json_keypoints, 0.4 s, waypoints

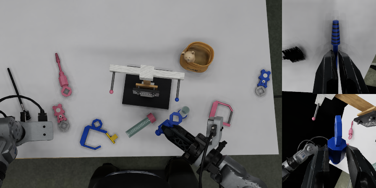R 186 -60 197, 62 78 -11, 29 -35 -89, 22. L 184 311 12, 1 1 -100, -100 -8 -1, 5. Camera 109 0 1028, 18 0 -98, -1 -100 0
{"right": {"points": [112.1, -153.8, 209.4, 180.3, -53.1, 215.3, 192.4, -67.8, 178.2]}, "left": {"points": [183.5, 310.8, 132.4, 171.5, 310.4, 12.3, 196.9, 312.4, 12.5]}}

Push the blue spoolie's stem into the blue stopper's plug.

{"right": {"points": [113.1, -151.7, 209.6, 184.8, -55.1, 204.2, 192.0, -63.5, 187.6]}, "left": {"points": [181.8, 310.5, 159.9, 171.9, 310.4, 39.9, 191.8, 312.0, 39.9]}}
